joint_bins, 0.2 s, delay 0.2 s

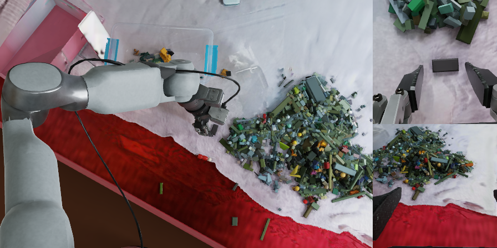R joints -114 78 74 134 19 -31 -40, 305 -335 228, 80 20 -57, 25 -97 1, 100. L joints -4 -49 68 -77 -32 28 40, 488 133 15, 5 -31 -95, -99 -16 0, 48. Camera 125 25 1274, 25 14 -96, 48 -88 0

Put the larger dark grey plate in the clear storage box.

128 128 128 128 128 128 128 255 125 127 134 129 124 126 125 123
